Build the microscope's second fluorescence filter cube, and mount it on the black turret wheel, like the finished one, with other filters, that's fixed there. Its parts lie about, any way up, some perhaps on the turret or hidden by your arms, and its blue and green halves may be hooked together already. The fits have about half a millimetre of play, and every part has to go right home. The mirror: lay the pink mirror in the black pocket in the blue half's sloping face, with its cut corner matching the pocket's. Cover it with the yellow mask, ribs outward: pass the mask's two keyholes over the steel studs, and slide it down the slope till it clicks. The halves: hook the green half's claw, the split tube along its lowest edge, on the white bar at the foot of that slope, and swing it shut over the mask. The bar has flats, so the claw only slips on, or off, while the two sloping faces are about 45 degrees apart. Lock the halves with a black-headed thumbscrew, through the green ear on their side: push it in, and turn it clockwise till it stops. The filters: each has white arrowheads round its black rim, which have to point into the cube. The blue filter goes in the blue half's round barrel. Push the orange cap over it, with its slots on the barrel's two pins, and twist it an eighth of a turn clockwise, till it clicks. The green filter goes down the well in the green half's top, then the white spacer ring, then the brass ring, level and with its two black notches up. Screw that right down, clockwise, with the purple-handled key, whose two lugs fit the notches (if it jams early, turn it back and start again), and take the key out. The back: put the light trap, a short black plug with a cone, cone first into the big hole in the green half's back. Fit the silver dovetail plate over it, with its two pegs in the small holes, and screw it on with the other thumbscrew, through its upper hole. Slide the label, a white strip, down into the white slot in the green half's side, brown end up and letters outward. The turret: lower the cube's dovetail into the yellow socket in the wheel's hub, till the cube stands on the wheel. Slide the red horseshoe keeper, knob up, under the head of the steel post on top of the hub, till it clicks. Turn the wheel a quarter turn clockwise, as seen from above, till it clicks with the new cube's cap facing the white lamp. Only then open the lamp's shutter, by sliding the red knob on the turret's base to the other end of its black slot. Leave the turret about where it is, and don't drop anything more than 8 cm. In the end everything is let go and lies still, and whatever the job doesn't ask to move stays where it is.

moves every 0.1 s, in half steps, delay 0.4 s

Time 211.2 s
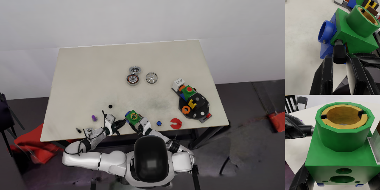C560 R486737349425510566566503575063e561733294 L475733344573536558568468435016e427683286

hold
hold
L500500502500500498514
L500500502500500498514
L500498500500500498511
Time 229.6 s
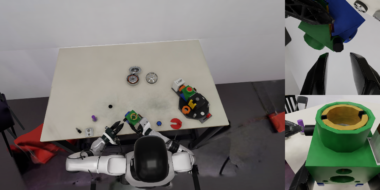C560 R486737349426511566567502574063e560733295 L471730340563499578433551554042e426697281

R523462519486524495490 L493506510486492469500
R525478519484530493490 L495506512484490465500
R521506519485536489490 L495506514482490459500
R519532519489536487490 L495504516482490459500
R513564525493532484490 L495506514484492461500
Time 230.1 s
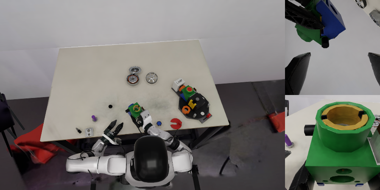C560 R491725356442518579581509558063e556733299 L468729342555492583445571544078e427699281

R508580530497528482490 L497504512484492463500
R502572530501522486490 L497504510488494471500
R500572528503518488490 L498504508488494469500
R499576526503514488490 L497504510488494465500
R499560518503510490490 L498504508490494471500
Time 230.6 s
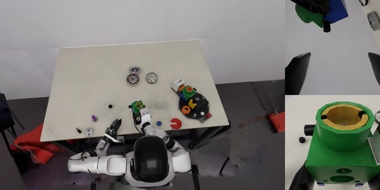C560 R495730361463527589593507537063e549734300 L467729346546486588464587533078e427702281

R499548510502506494490 L498502508490494469500
R498540504502504496490 L498502508488492465500
R494528502 L497502510486492457500
R494514500 L497500512486492455500
R496500498 L499500512486492455500
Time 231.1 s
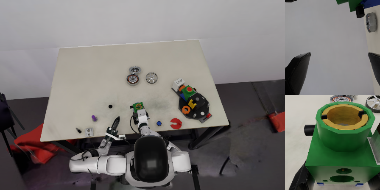C560 R495745366477530593597500524063e545735298 L467729348538484591483596524078e428704282

R494498498 L499500510486490455500
R494498498 L499500510488490455500
R496498498 L497498510488490455500
L497498510488492455500
L497498510488492455500
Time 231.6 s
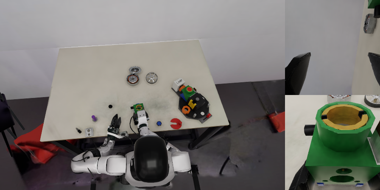C560 R496750367479530593597499522063e544736297 L466729351524483595514598514078e429708282

L499500510489490453500
L497500510491490453500
L498500508491490453500
L497500510490490455500
L497502510488490455500
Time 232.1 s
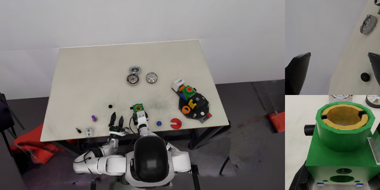C560 R495750366478530593597499523063e544736297 L465729354511485598544589508078e431711281

L497502510488488455500e515526491
L498504508488488455500e517526489
L498502508490488455500
L495502510490488457500
L498506508488490455500
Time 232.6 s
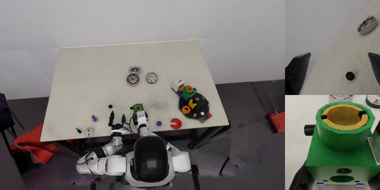C560 R495749366478530593597499523063e544736297 L464730356498492600571571507078e433716281

L498506508488488455500
L498506508488488455500
L498506508488488455500
L496506508488488457500
L496504508488486457500
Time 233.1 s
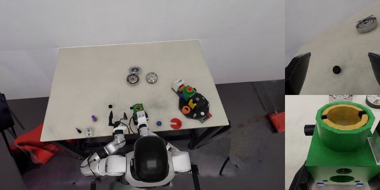C560 R495749366478530593597499523063e544736297 L463731358488503599589545510078e436721280

L498502508486486457500
L497500510486486457500
L497502510486488457500
L498502506492492471500
L500498502497496486500
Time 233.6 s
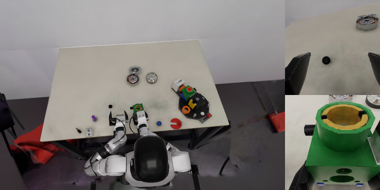C560 R495749366478529593597499523063e544736297 L462733360480518596597516517078e439724281

hold
L504496500
L504496500
L504496500
L502496500
